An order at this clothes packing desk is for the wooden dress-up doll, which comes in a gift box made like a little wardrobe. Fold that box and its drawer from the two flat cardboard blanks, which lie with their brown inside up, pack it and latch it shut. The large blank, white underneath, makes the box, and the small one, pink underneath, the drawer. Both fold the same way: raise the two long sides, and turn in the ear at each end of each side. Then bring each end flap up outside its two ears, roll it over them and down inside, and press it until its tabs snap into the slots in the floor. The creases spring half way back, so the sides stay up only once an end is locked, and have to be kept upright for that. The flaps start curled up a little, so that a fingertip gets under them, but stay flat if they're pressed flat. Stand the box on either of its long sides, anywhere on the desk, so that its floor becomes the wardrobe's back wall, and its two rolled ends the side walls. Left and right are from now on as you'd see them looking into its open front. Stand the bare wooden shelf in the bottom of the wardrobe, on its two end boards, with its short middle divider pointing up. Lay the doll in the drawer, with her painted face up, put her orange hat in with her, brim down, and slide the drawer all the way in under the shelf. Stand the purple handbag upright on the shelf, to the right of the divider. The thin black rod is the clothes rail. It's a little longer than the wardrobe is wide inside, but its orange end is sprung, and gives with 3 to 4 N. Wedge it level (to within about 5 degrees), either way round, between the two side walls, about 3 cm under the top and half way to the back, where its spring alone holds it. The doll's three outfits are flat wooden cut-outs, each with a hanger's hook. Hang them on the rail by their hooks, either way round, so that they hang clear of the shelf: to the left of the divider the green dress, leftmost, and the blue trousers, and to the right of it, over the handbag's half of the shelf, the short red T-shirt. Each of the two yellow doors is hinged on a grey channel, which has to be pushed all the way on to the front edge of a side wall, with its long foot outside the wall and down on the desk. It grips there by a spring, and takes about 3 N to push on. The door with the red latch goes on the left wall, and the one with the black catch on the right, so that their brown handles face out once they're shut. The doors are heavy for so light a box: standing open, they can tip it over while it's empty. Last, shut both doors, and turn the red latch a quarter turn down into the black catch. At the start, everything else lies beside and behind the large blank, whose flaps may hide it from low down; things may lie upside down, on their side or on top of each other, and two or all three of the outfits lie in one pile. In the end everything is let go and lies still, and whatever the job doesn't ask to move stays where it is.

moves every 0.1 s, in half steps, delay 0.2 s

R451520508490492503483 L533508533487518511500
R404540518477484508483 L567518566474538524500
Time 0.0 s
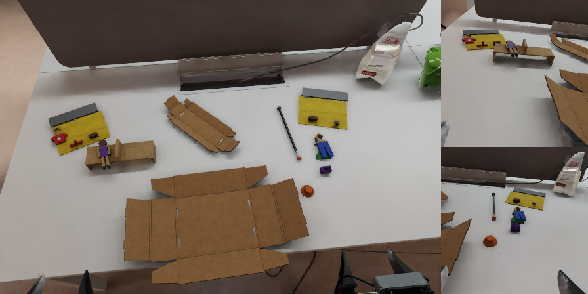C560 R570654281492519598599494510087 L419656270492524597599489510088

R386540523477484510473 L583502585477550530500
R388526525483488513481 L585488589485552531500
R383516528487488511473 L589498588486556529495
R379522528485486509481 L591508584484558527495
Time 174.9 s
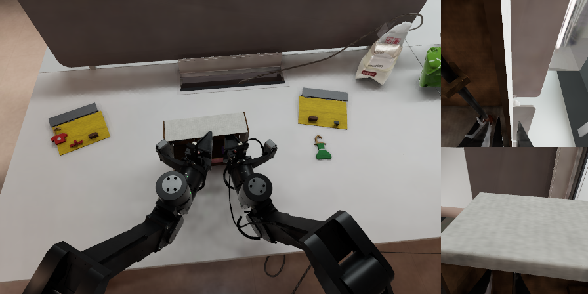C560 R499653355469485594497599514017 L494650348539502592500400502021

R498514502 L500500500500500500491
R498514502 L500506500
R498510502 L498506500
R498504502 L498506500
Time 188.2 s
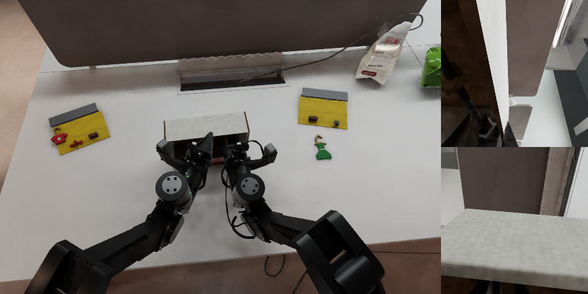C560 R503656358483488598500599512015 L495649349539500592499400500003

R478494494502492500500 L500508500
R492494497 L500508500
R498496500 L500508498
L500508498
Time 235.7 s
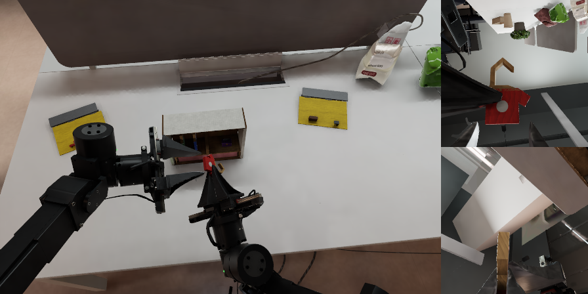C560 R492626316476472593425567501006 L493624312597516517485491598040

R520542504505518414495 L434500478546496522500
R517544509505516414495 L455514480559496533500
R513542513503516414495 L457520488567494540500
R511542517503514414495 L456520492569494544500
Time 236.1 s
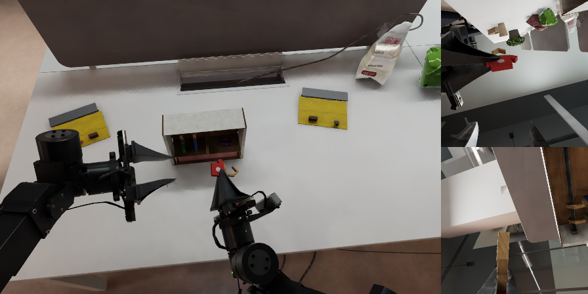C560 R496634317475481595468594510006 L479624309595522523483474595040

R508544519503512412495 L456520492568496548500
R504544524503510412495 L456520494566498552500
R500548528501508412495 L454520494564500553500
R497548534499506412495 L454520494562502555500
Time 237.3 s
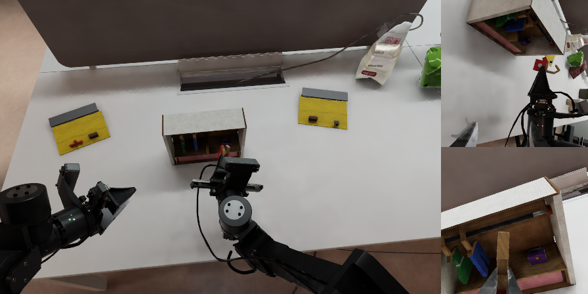C560 R497657339484514598595531511006 L453642303554558561557421524040

R493526509496496472495 L454514496536514575500
R496512498499498490495 L454514496532516577500
R496506498 L454514496530516577500
R498508498 L454514496524516576500
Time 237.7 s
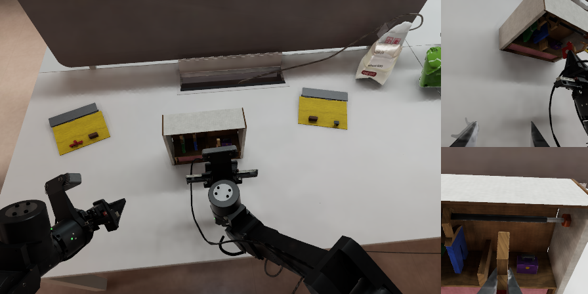C560 R495663345487521597599501514006 L445646301536563568584446505040

R496508498 L452512496522516578500
R496506496 L468502501516512551500
R498502498 L484494505510506523500
R498502498 L495488508507502507500
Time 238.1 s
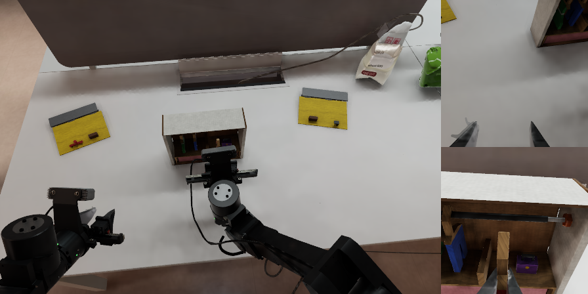C560 R495663345487521597599499514007 L435651299512566574599494489040

L496490506
L496490506
L498490506
L498494506
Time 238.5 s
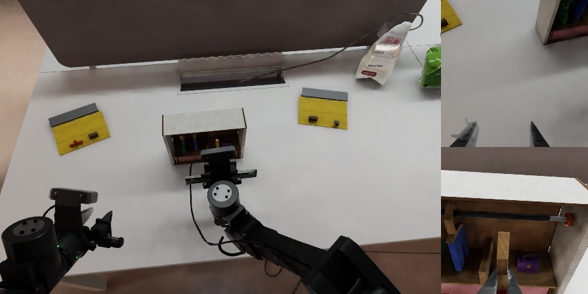C560 R495663345486521597599499514007 L434651299510566575599501487040

L498496504
hold
hold
hold
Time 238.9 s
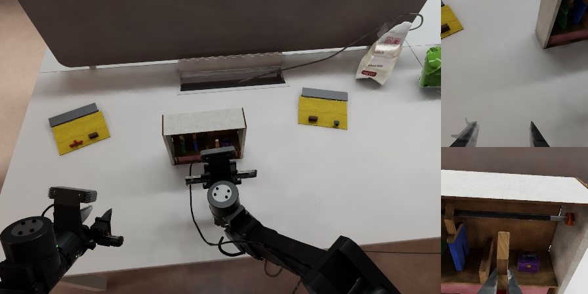C560 R495663345486521597599499514007 L434650300510564576599501487040

R500500530
R497498560
R498500550
R499502532
R494502524
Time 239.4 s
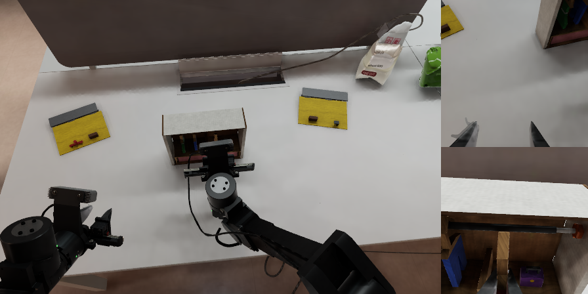C560 R494663351487520597599499513007 L434650300509564576599501487040

R494498528
R498498530
R498508520
R497518508
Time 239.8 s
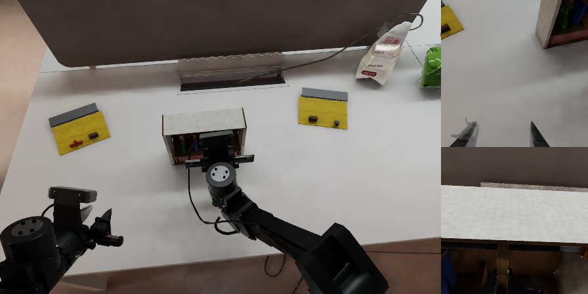C560 R494663356487521597599499513007 L434650300509564576599501487040

R498514502498498500514
R498500502500498502512
R498494502502498502509
R500494502
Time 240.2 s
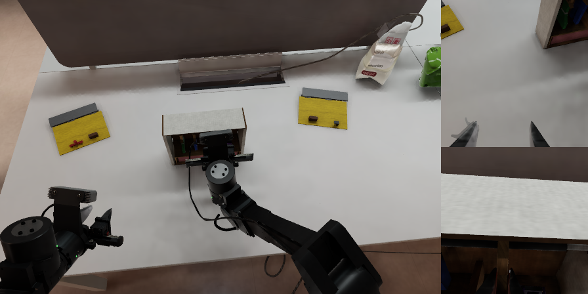C560 R494666358487522597599498513013 L434650300509564576599501487040

R500496502
hold
hold
hold
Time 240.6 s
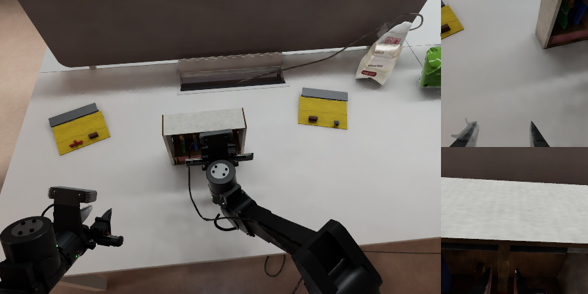C560 R494666358487521597599499514018 L434650300509564576599501487040

R502498476
R504500456
R502492452
R500484472
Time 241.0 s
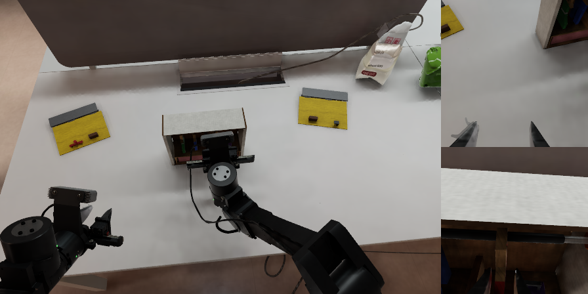C560 R495668355486523596599498514018 L434650300509564576599501487040

R504484478
R506490476
R502490474
R502490480
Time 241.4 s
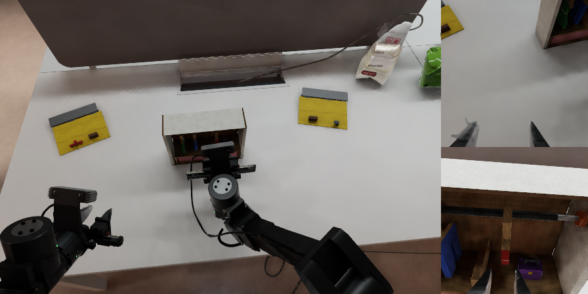C560 R495667349486522596599498515018 L434650300509564576599501487040

R503490484
R503490484
R501490484
R501492482
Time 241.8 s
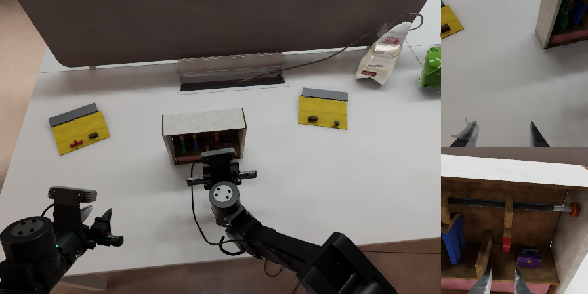C560 R495667345486522596599498515018 L434650300509564576599501487040

R501492488
R500490494
R500490498
R502492498
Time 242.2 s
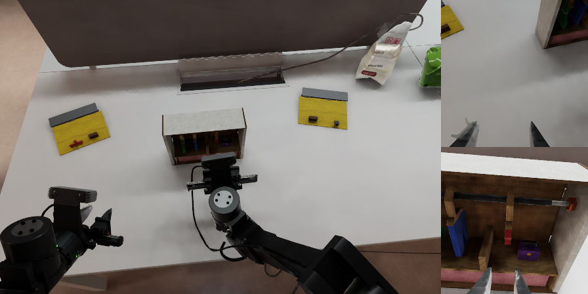C560 R495667343486522597599498515018 L434650300509564576599501487040

R502492498
R500492498
R500494500
hold
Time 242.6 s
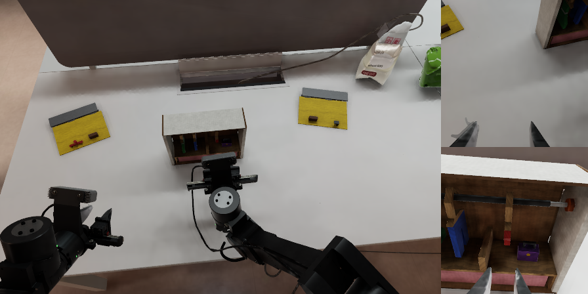C560 R496666343486522597599498515018 L434650300509564576599501487040

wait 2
R550508498496506498505
R599518494492510497505
R628522507490512497508
R629524517490510497506
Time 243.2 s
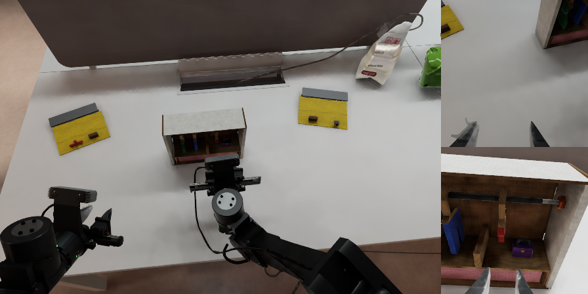C560 R501667341488523597599498513021 L434650300509564576599501487040

R620524526490508499509
R616526534488508499506
R613526545488508499508
R610530553486508499506
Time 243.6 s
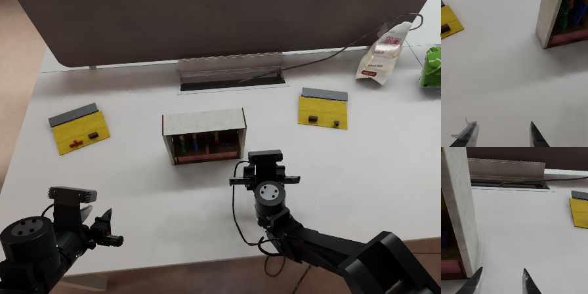C560 R527671345498529596600497503032 L434650300509564576599501487040

R603532563486506499508
R599536570484506499505
R592540578484506501507
R588538582484506501506
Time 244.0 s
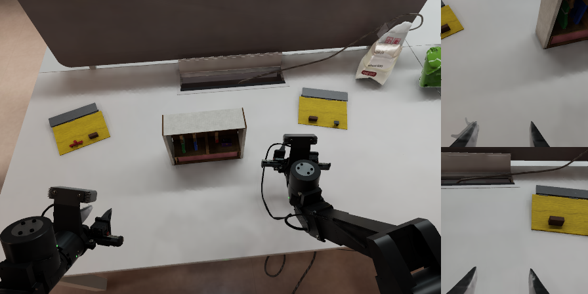C560 R550673357505534594600499495041 L434650300509564576599501487040

R581538587484506501508
R577538593484506503505
R542532554488502501500
R513528513490500499500
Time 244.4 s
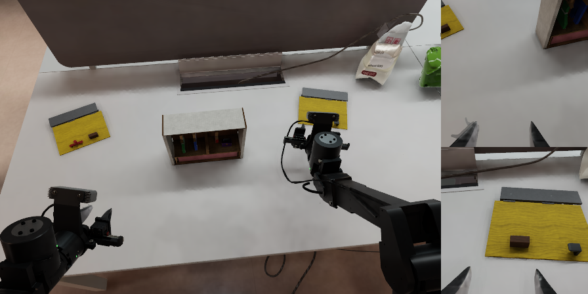C560 R567677374510540591599500488051 L434650300509564576599501487040

R492518499494496500500
R492512499
R498512500
R500512500
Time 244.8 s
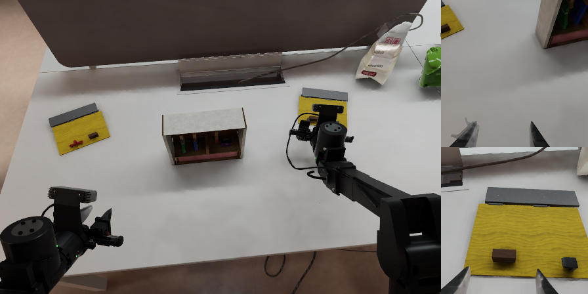C560 R571680378511543590599500487052 L434650300509564576599501487040

R500512500
R500508500
hold
hold
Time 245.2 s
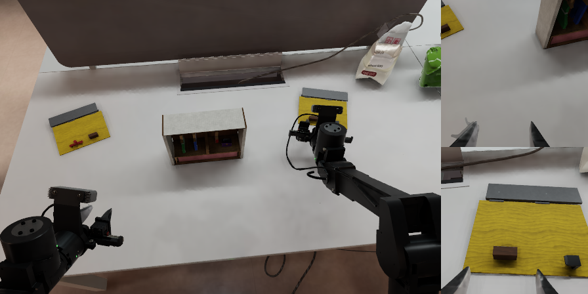C560 R571681378511544589599501488052 L434650300509564576599501487040

hold
R503514514 L532500525513518517500
R504526528 L564502549527538536500
R505536535 L585500563538550547500
R505536535 L583496565542548552500
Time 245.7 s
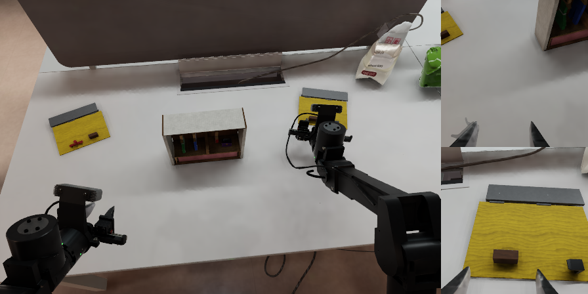C560 R571682380510544589599501488052 L437650303510561578598508481040

R504526528 L583492565546546552493
R502518522 L583492565548544554493
R501508512 L585490567552542554494
R500502504 L585486569554538553500
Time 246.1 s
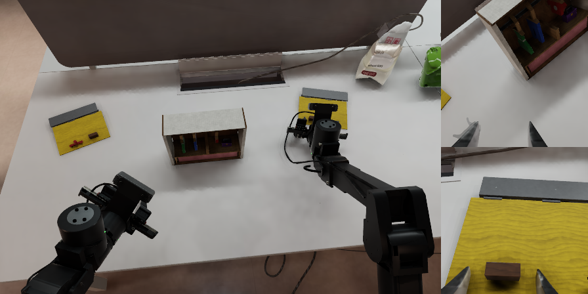C560 R572689386511544589599500488052 L452651314519548585583539460038

R500504498498500500462 L587484567556536553500
R500502498498500500462 L587484565558532553500
R498466496500500500476 L589486564558530555494
R497430494500500502489 L591488562560528553494
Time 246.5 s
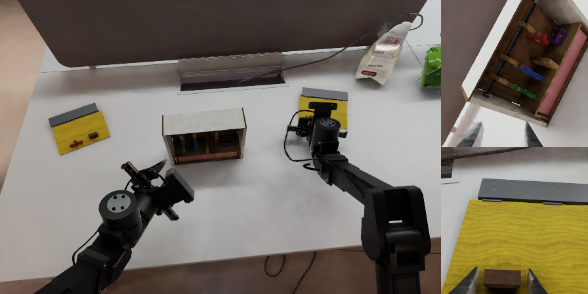C560 R572689388511544589599500488032 L470651330530527592547579462032

R485416463505498514489 L591488562562526553494
R475412436514498525489 L591488562564524553500
R461428414519496540490 L557488535541514534500
R452438404522494548490 L523490508519506514500
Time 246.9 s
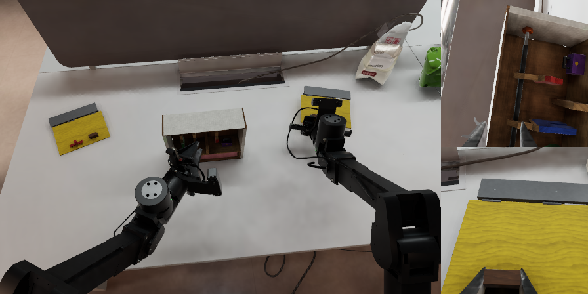C560 R571681382508546588599504489026 L488650344541505591512599489025

R446436401524492554490 L504488498506502502500
R444432403523492556490 L502492498
R440434403521492560490 L502496496
R436438402519490564490 L502496496
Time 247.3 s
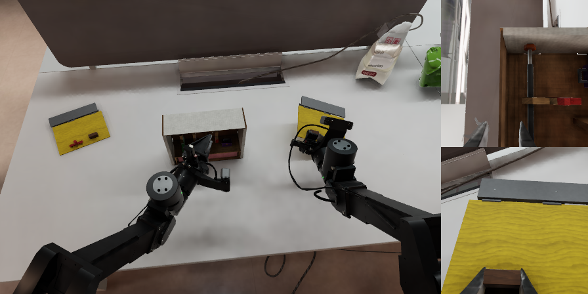C560 R562673362493540591594532493026 L493648347544498590501600501024

R430444402514486567490 L502498498
R426448404512484569490 L502498498
R419454407508482573490 L502496498
R415460411504478577490
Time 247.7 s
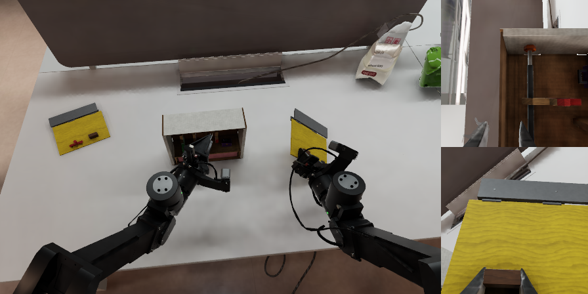C560 R548665342474528592575566501026 L493648346544498590501600501024

R412466418500476578490
R410470426496474578490
R407478438492472576490
R404492448488468573490
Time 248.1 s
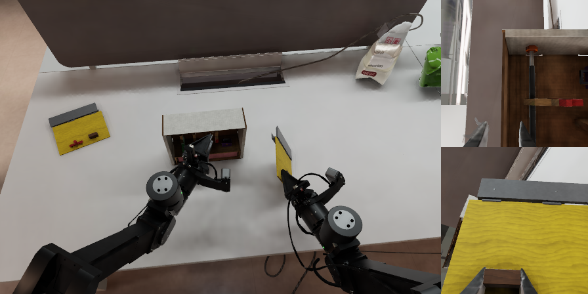C560 R531660325453513587537593506026 L493648346545498589501600502024

R440490469494480548490
R479484486498492524490
R500488498501500508490
R502490498
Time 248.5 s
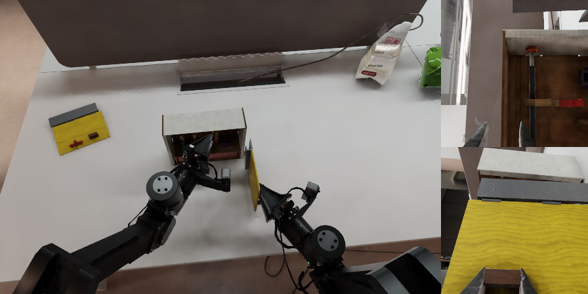C560 R516658316438500579502600502026 L493648346545498589501600502024

R502490498
R502490498
R502492500
R502496500
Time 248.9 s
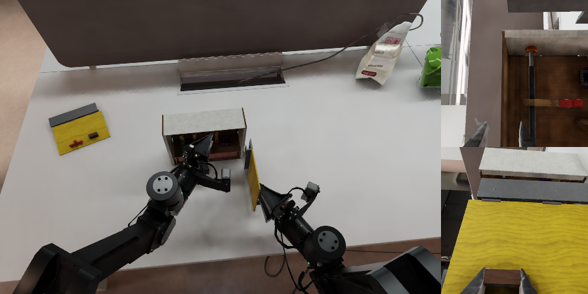C560 R516658316438498579500600502026 L493648346545498589501600502024

hold
hold
hold
hold
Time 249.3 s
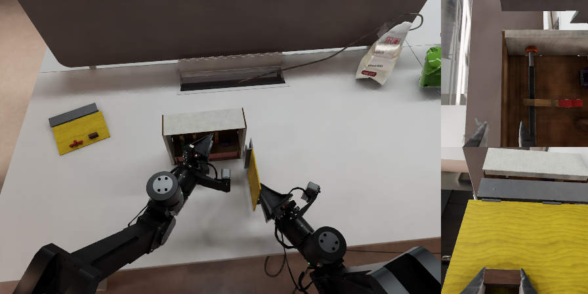C560 R516657316438497579499600503026 L493648346545498589501600502024

R498500504 L510498519500502500500
R498502506 L521496538
R498502506 L516502529
R498504506 L514514525
R498502506498500500490 L518510530498502500500
